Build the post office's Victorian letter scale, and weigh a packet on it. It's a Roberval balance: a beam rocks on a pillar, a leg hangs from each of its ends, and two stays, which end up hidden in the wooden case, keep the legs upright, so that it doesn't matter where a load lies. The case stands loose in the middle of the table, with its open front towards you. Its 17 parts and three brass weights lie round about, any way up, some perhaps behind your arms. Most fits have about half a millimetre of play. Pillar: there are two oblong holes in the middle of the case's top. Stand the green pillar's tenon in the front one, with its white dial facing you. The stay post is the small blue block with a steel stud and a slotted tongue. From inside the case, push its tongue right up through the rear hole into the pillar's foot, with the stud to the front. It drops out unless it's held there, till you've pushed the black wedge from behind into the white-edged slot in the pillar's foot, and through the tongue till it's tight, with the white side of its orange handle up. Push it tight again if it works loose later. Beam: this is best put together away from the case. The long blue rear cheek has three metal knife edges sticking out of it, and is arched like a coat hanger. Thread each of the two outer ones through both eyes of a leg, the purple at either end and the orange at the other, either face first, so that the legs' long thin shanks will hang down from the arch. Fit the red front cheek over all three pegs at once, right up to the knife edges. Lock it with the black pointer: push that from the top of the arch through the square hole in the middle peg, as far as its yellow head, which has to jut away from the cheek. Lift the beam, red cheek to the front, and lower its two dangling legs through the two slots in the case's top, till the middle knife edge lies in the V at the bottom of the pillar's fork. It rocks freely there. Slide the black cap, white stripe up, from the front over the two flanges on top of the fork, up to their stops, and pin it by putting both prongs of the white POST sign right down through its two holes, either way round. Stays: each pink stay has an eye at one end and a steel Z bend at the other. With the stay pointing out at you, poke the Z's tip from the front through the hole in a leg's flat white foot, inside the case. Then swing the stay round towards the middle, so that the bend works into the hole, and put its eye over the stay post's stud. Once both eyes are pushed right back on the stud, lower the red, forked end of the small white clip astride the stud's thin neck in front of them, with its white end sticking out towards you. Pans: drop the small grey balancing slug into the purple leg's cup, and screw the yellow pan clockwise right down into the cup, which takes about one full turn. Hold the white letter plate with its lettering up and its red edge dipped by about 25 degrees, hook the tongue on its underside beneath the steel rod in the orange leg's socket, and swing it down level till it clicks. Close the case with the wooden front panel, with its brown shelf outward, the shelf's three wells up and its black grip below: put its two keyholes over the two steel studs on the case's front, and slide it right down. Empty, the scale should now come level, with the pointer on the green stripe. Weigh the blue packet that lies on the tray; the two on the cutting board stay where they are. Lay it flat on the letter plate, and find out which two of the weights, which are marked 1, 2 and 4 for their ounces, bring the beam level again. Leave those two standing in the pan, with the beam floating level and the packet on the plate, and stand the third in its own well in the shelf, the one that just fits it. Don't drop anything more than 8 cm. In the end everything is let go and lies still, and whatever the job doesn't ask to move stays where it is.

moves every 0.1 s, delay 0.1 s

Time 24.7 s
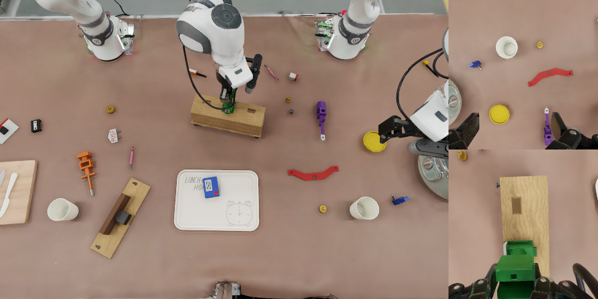C569 R502713381500600500477500403041e403606439 L609666318501600496401502517085e628596439

R500503500
R500503500
R500503500
R500503500
R500503500
R500503500
R500503500
R500503500
R500503500
R500502500
R500501500
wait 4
R500501500501500500514
R500501500501500500510
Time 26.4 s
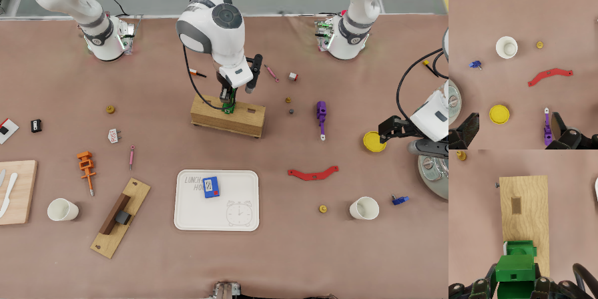C569 R502713382500600499477499403041e403606439 L609666318501600496401502517085e628596439

R500501500501500500510
R500501499500500500506
R500497498
R500493496
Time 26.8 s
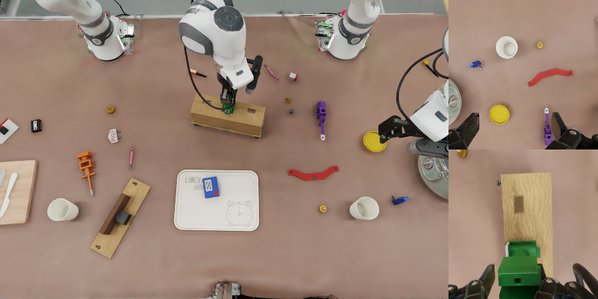C569 R502715383499600500477500403051e404607438 L609666318501600496401502517085e628596439

R500491495
R500491494
R500491494
R499492495
R498493496
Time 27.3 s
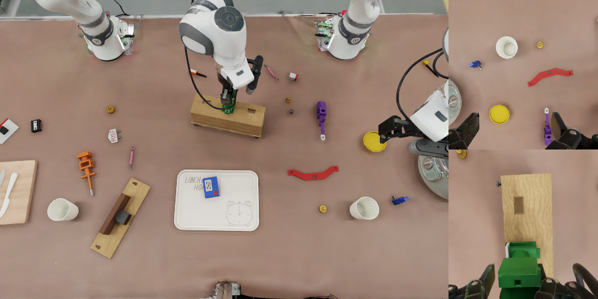C569 R502715382499600500476500403051e404607438 L609666318501600496401502517085e628596439

R498493496
R498493496
R498493496
R498494496
R498494496
R497494497
R497494497
R497495497
R497495497
R497495498
R497495498
R497495498
R497495498
R497495498
R497495498
R497495498
R497495499
R497496499
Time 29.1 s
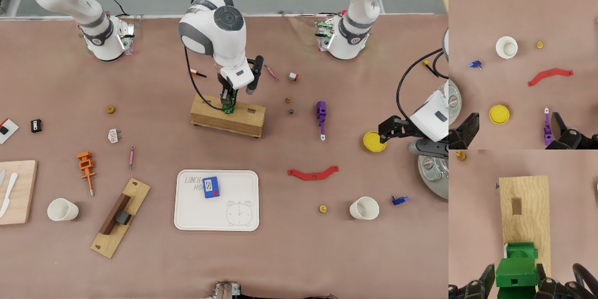C569 R502714382500600500476500403051e404607438 L609666318501600496401502517085e628596439

R497498500
R497500501
R497502501
R497502501
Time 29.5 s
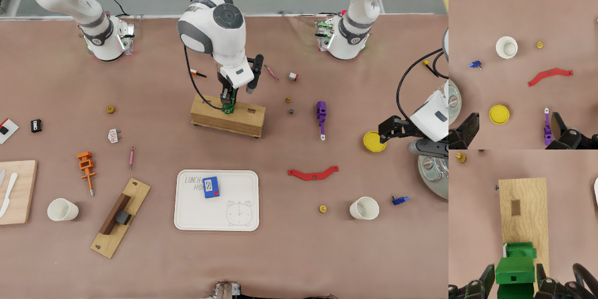C569 R502713381500600499476499403051e404606439 L609666318501600496401502517085e628596439

R497502501
R497502501
R497502501
R497502501
R497502501
R497501501
R498501501
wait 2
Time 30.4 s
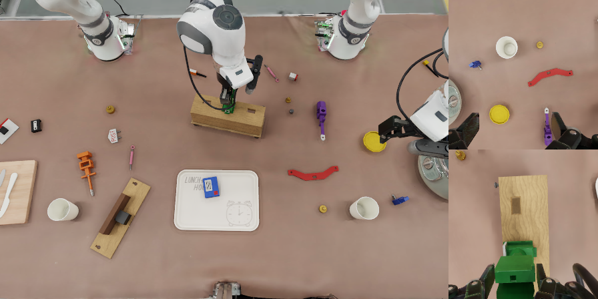C569 R502713381500600499476499403051e404606439 L609666318501600496401502517085e628596439

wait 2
R500493500 L505507498500498500475
R500488500 L510514496500496500475
R500481500 L518527493500493500476
R500476501 L525538490500491500491
